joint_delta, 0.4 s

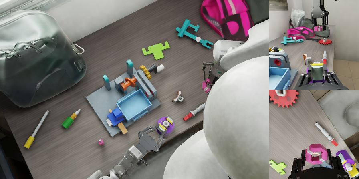R joints 96 59 -132 -125 -81 -55 23, 243 -219 147, -2 1 -100, -81 59 2, 49. L joints -21 40 98 -69 -30 -59 -5, 208 4 88, 26 -96 -1, -96 -26 -1, 25. Camera 52 198 1220, 27 -16 -95, -51 -86 0

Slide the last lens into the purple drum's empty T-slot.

R500500500500500500500457 L504484501530491486492475
